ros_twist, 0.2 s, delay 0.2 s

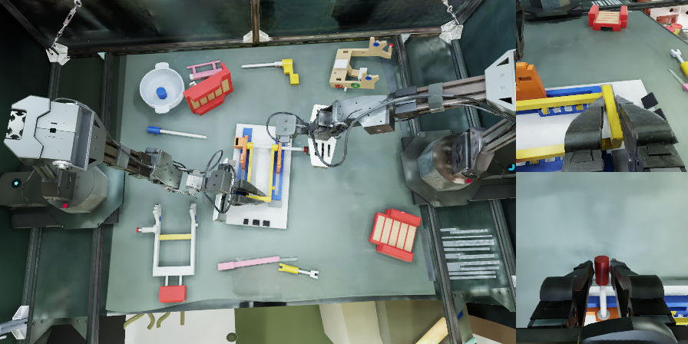R 65 -133 45, 2 13 -99, -99 16 0, 16. L -58 10 50, -21 -94 -28, -98 21 3, 10. Camera -204 20 861, 26 -1 -97, -6 -100 -1

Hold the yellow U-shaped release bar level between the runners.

right_twist: {linear: {x: 0.003, y: 0.026, z: -0.002}, angular: {x: -0.01, y: -0.03, z: -0.05}}
right_gripper: {position: 0.000}
left_twist: {linear: {x: 0.000, y: 0.003, z: -0.004}, angular: {x: 0.00, y: 0.00, z: 0.00}}
left_gripper: {position: 0.000}
